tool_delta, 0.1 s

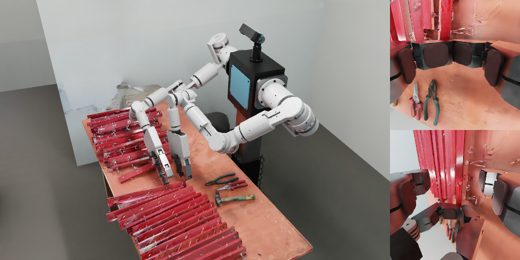R -140 1229 1343, 40 55 -74, -23 84 49, 101. L -56 1279 1376, 14 94 -32, -48 35 81, 4. Camera 1298, 0 56 83, 100 0 0

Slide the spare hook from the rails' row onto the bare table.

R500500500500500500499 L500500501500500500499
